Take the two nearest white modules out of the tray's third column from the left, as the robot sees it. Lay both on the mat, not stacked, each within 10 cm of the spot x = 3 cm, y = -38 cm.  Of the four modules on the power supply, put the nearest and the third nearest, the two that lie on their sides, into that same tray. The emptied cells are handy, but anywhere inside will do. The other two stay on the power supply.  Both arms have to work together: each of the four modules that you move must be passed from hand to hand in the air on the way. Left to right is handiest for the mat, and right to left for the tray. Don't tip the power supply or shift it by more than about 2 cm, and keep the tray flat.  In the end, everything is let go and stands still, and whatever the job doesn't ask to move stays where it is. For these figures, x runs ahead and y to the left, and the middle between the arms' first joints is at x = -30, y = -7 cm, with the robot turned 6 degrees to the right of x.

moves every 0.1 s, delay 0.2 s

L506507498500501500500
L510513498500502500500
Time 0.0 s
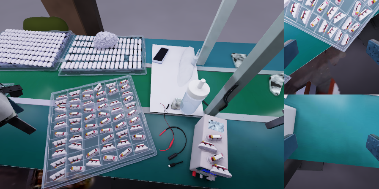C556 R622609288497600503600503500094e652571242 L413591288502600491574492433095e378554255

L519524495500504500487e496503497
L526532494500505500487e497505497
L528536492500505501486
L530539492500506501490
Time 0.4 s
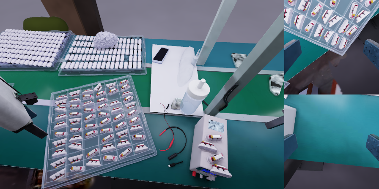C556 R622609288497600503600503500094e652571242 L420599285502600491570492429084e380557255

L532540492501507500487
L532540492503506500491e512521494
L531541492504506500489e513522492
L530540492505506500492
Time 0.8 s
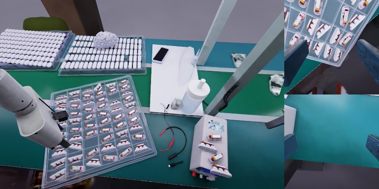C556 R622609288497600503600503500094e652571242 L434617281500600492563494423064e385567253

L523540495504504500493
L515541497503503500500
L506533500e510526481
L500524501502500500500e509523481
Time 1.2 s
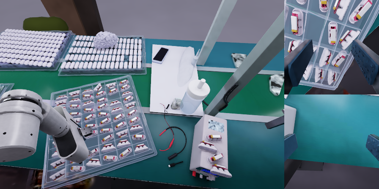C556 R622609288497600503600503500094e652571242 L447635277500600498557498418052e391577248

L498513501
L497503502
L497499503
L497499503
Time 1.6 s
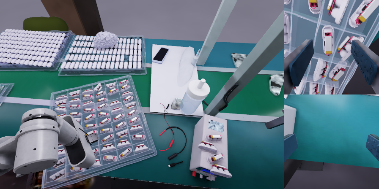C556 R622609288497600503600503500094e652571242 L448644275501600499555499417051e394584242

L497500503
L497500503
L497499503
L497499503
L497500503
L497500504
L497499503
L497499503
L497500503
L497500503
L497499503
L497499503
L499500502
L498500502
L498499502
L498499502
L499500502
L499500502
L498499502
L498500502
L498500502
L497509503500500500484
L497519505500500500484
L497521504500499501490
